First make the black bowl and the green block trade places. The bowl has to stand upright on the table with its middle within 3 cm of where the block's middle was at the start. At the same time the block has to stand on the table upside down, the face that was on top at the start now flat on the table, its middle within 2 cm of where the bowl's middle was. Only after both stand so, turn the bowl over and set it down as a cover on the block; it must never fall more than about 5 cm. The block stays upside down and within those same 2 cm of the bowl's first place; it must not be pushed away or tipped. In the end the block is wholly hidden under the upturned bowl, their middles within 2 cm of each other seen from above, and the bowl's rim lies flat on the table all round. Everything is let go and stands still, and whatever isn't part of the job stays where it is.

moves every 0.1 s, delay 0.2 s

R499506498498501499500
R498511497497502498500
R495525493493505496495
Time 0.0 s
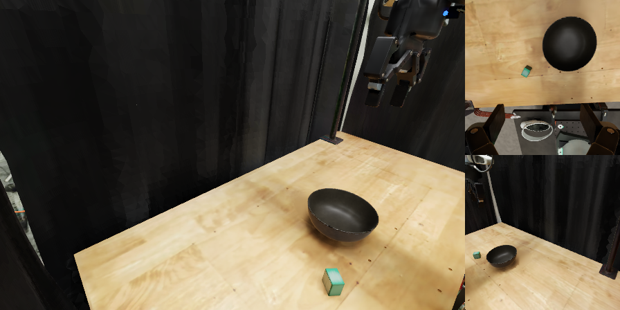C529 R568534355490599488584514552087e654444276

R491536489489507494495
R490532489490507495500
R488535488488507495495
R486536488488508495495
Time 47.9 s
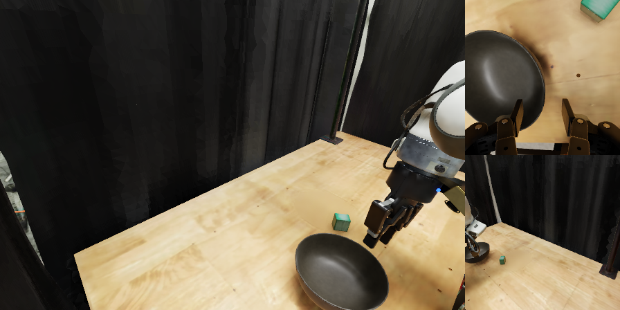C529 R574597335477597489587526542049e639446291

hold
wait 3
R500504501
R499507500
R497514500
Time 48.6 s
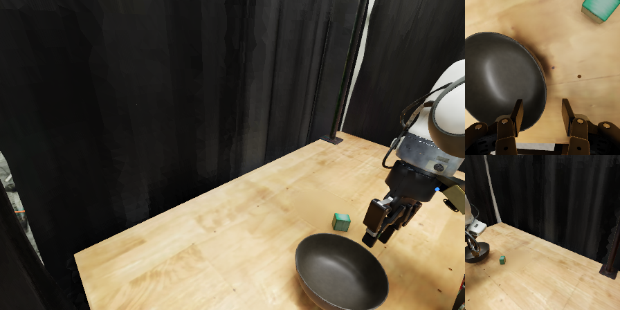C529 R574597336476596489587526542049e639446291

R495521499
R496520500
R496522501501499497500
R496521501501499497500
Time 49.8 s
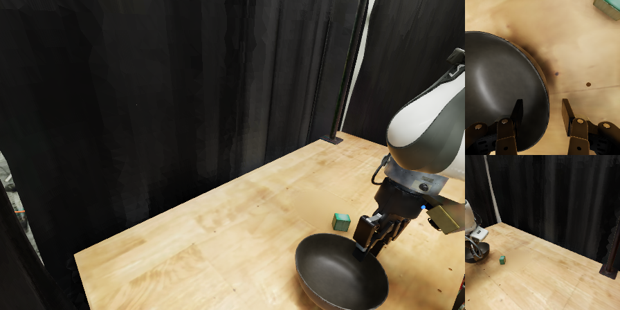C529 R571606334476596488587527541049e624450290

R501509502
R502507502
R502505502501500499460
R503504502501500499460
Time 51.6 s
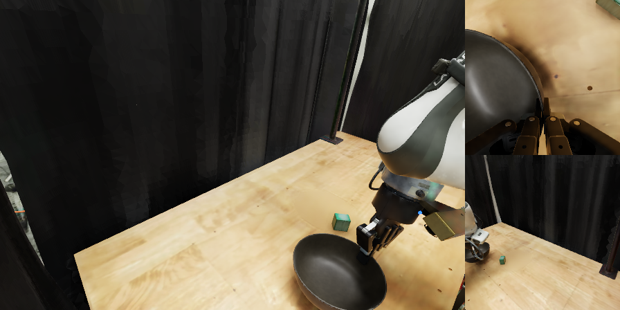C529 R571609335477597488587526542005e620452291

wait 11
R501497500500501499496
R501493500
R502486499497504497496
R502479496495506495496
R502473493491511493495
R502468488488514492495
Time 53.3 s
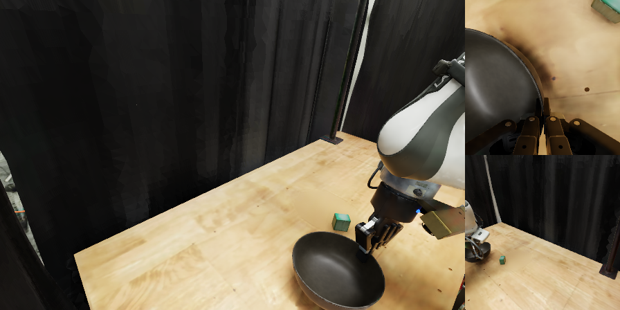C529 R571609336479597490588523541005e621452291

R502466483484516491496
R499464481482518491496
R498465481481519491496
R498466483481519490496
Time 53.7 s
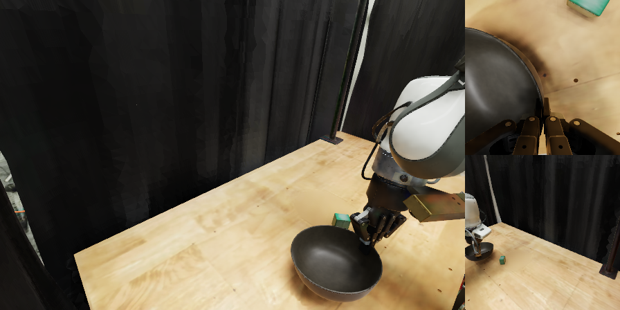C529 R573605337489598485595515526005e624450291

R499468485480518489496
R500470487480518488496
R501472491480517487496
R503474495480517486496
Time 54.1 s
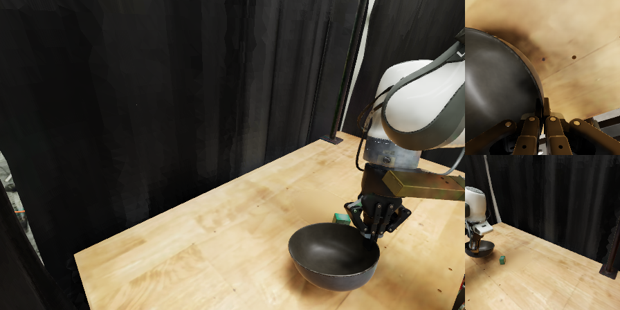C529 R572599335495595471600507505005e626450292

R504476498480516485496
R503476499480517485496
R500476500479517485496
R498475500479517486496
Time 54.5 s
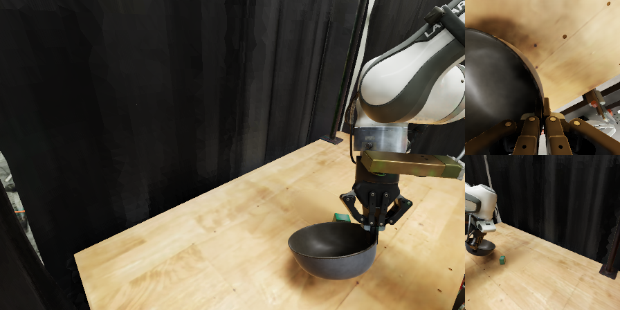C529 R572594334500590455599494487005e622452294

R497474500478517487496
R497473501478518487496
R497472502477518487496
R497471504477517487496
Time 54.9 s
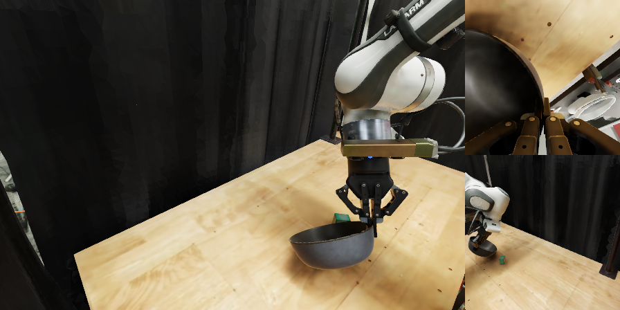C529 R572591336502580440593477473005e614457298

R496471506477517488496
R495470507477517488496
R495470507476517488496
R495469507476517489496
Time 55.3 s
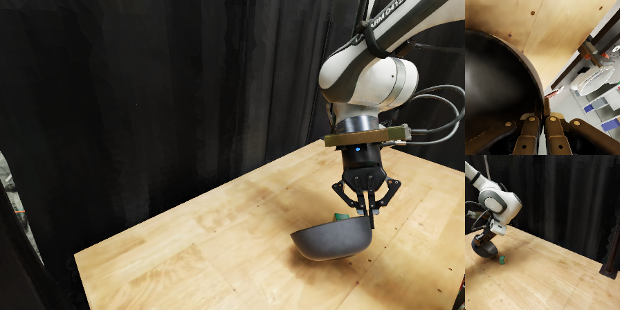C529 R571589338498568426584461462005e607464305

R495468508475517489496
R496466509475516490496
R496465511475516490496
R496464513475516491496
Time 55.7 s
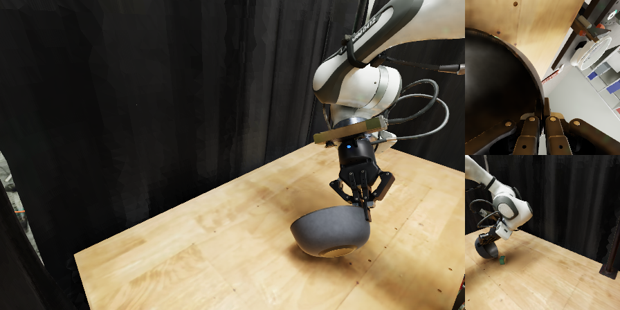C529 R570587341490553416571444457005e603472314

R496464514474516491496
R497463515474516491496
R498463515474516492496
R498463516474516492496
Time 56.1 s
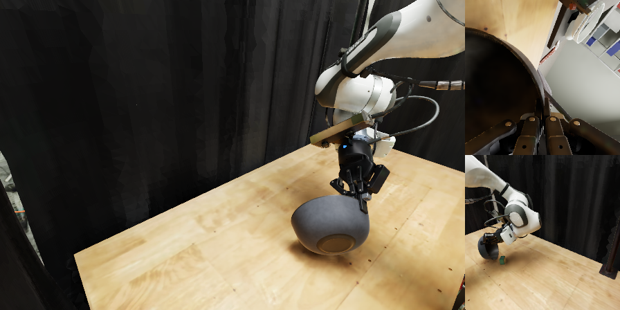C529 R569584345479536409558430459005e603480323

R499464516474516492496
R500466517474515493496
R501467517474515493496
R502469518474515494496
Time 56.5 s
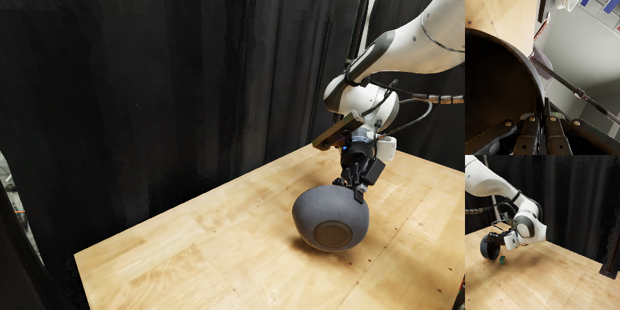C529 R568581350463518409545418465005e605487331

R503470518474515494496
R504471517474515495496
R504472517474515495496
R505473515474516496496
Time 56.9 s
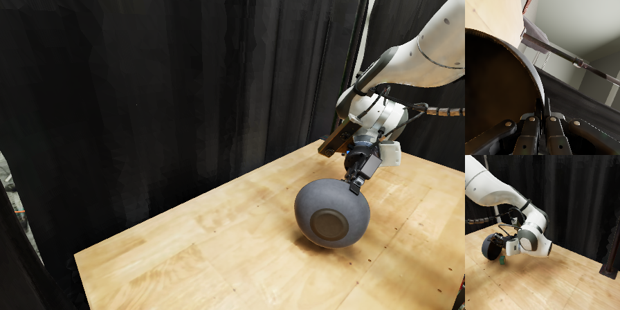C529 R567580356448502415535409476005e608493338

R505475513474516496496e521495511
R506476511474517497496
R507477510474517497496
R507478509475516498496
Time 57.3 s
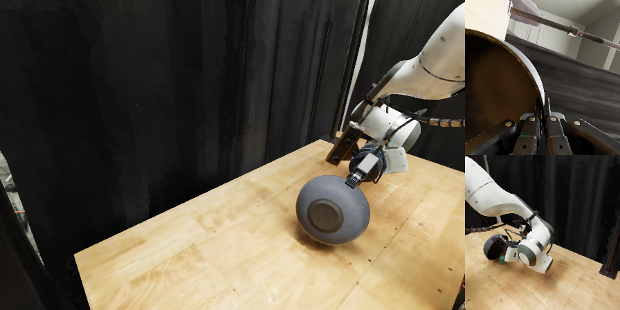C529 R567580361433489427527404490005e612496342

R506480506478513498496
R504482503482510499496
R503482500486506500496
R502484498489503500496
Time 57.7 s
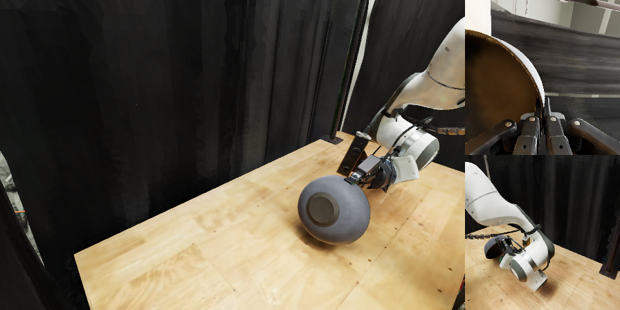C529 R569581366420478444523403504005e616498345

R501486496491501500496
R501487496493500501496
R501488495494499501495
R500490495495499501496
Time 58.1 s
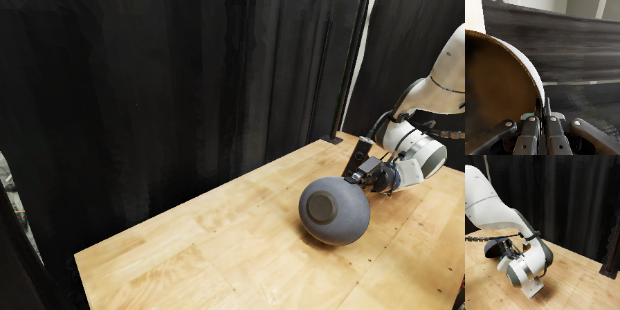C529 R569581367417475450523403510005e618498346

R500490495495498500496
R500489495496498500496
R499489494496498500496
R499489494496498500496
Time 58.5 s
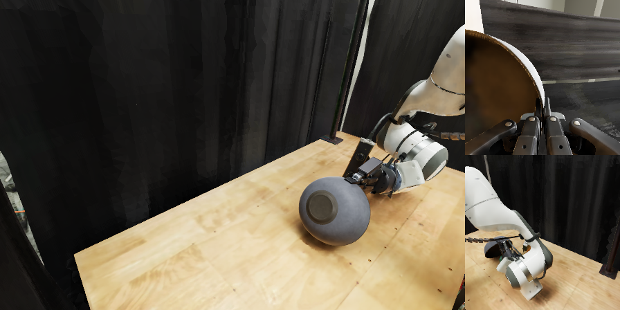C529 R569582367417474452524404511005e618499346

R499489494496498500496
R499489494496498500496
R500489495497498500495
R500489496498498500496
R501489498
R501489499
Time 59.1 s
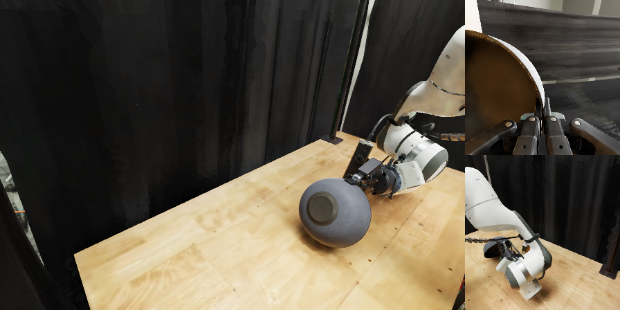C529 R569582366417473452523404514005e618499346

R502489499
R502489500
R502489501
R502491501
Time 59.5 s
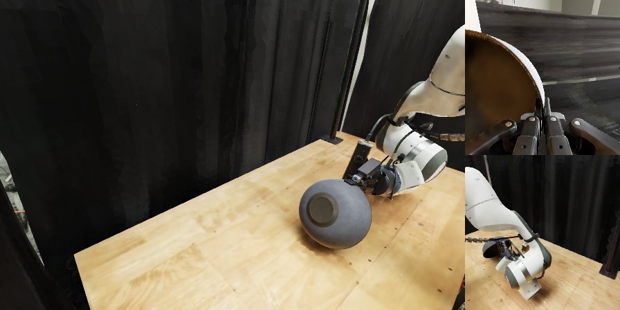C529 R569581365417473451523404515005e617498346

R502493501
R502496500
hold
hold
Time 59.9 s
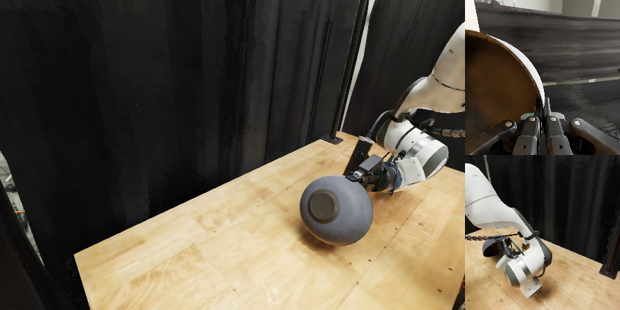C529 R569579366417473450523404514005e618497346

hold
hold
hold
hold
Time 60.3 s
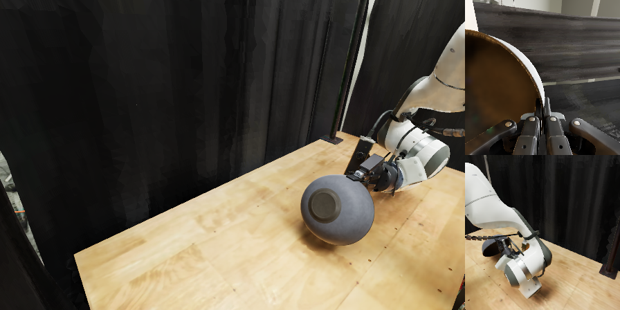C529 R569579366417473451523404514005e618496346

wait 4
R500503501
R500504501
R500507501
R500510501
R500512501
R499514501
R499513502
R498512503
R498509503
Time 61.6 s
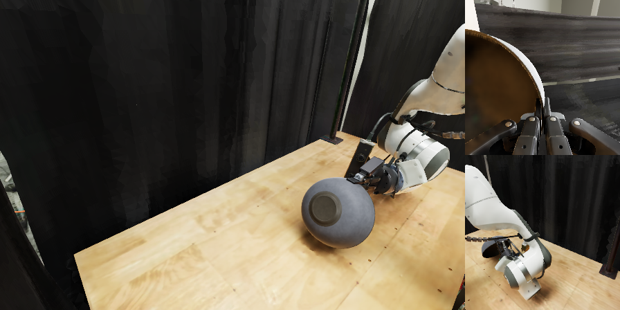C529 R570581365417473451522404515005e618498346

R498506504
R499506504502501502514
R499506504501501502508
R499506503501501502508
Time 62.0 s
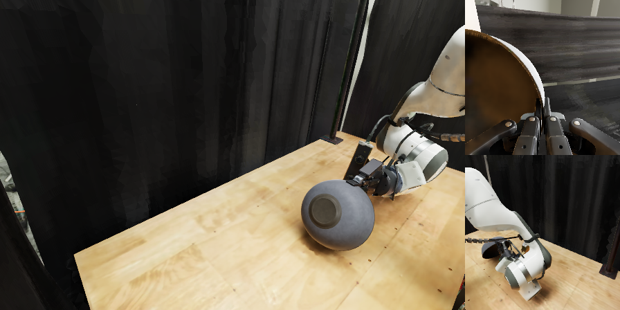C529 R570582365418473450522404516005e617499346

R499508503
R499508502
R499506502
R499504501
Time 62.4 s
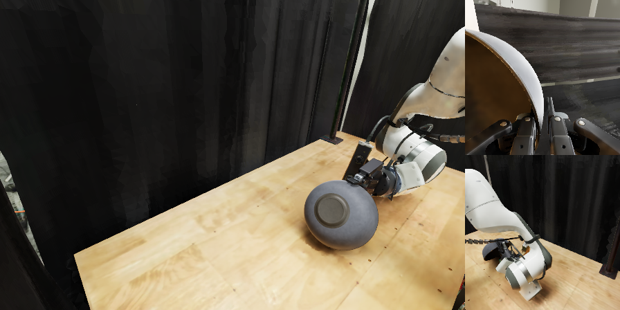C529 R570582365418471451524404516012e618500347

R498501501
hold
hold
hold
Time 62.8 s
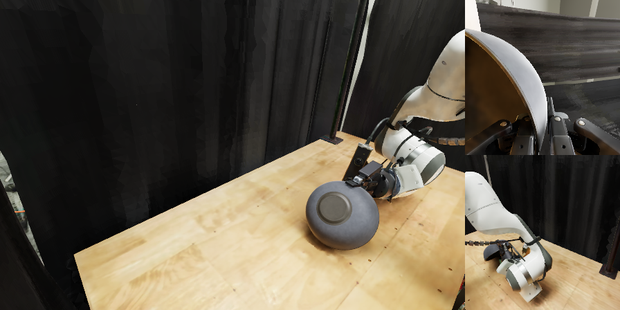C529 R570583366418471451524404515013e618501347

R500498501501500498500
R501498501502500497500
R503499502504500494510
R505499503506500490510
R508501504509500485522
R509502503511500481513
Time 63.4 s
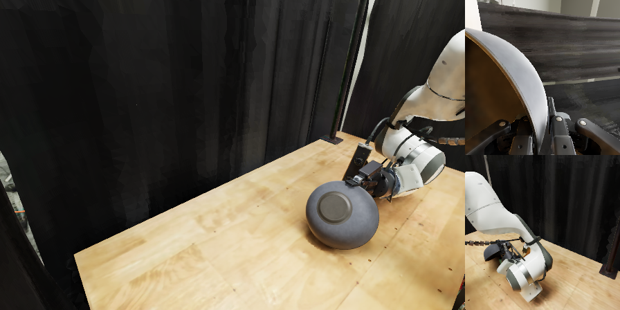C529 R570584366417473451523404514019e618501347

R510503500512499477528
R511505497512499475518
R511508495512499474529
R510511494512500474522
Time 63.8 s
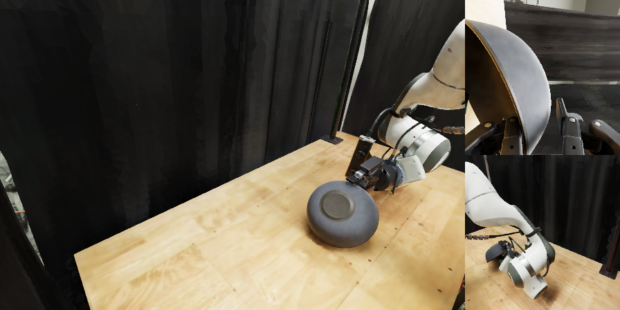C529 R572588370414492449508400502040e616496344

R509514492511500475524e494456467
R508516491510501476515e494460467
R508517490509501478519
R508517490508501479511
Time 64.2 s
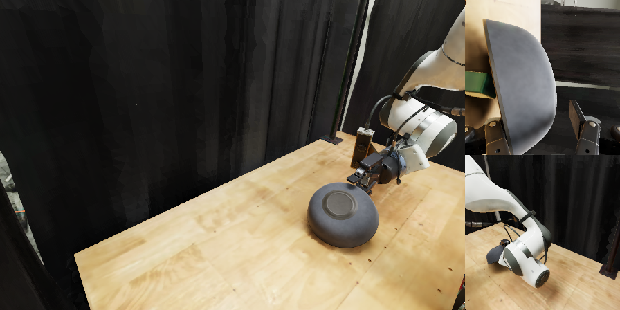C529 R574593372416519450485402488070e612487337

R509517489507500481509
R510516490507500482500
R511514491505500485500
R512512493504500487500
